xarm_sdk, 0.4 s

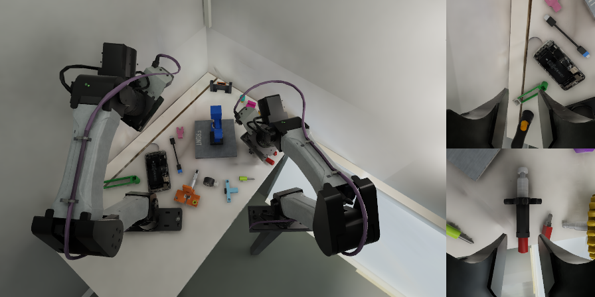R 209 -151 66, 38 21 -90, 70 -70 13, 38. L 216 204 244, 50 -5 -86, -56 -78 -28, 36. Camera -192 -8 837, 47 -2 -88, -2 -100 1
right.set_servo_cartesian([208.7, -151.4, 66.4, 171.6, -24.6, 48.4])
right.set_gripper_position(369)
left.set_servo_cartesian([216.1, 203.8, 243.8, -161.8, -24.8, -43.7])
left.set_gripper_position(351)

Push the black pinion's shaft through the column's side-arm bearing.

right.set_servo_cartesian([217.4, -145.0, 67.9, 169.6, -27.8, 50.9])
right.set_gripper_position(378)
left.set_servo_cartesian([216.1, 203.9, 243.8, -161.8, -24.7, -43.7])
left.set_gripper_position(342)
